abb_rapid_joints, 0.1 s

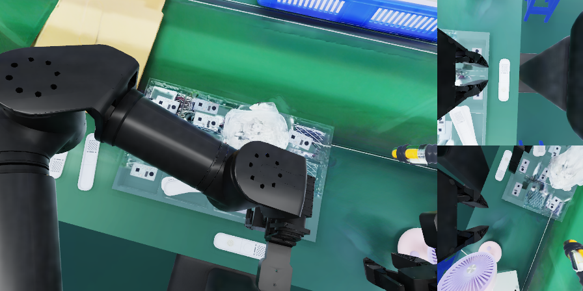R joints 68 -93 -63 -152 -153 45 -71, 215 -222 134, 16 7 -98, 37 -93 0, 49. L joints 86 152 69 -128 -3 11 -72, 227 6 58, -14 0 -99, -2 100 0, 35. Camera 210 111 692, 27 6 -96, 25 -97 1
T_ROB_R: MoveAbsJ [68.1,-92.9,-63.2,-151.7,-152.7,45.4,-70.7], vmax, fine, tool0;
T_ROB_R: g_MoveTo 48.9;
T_ROB_L: MoveAbsJ [86.0,152.2,68.7,-128.3,-3.0,10.6,-72.2], vmax, fine, tool0;
T_ROB_L: g_MoveTo 34.6;

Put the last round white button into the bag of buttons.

T_ROB_R: g_MoveTo 49.1;
T_ROB_L: MoveAbsJ [85.2,147.7,66.9,-135.7,-4.9,13.2,-71.7], vmax, fine, tool0;
T_ROB_L: g_MoveTo 30.2;
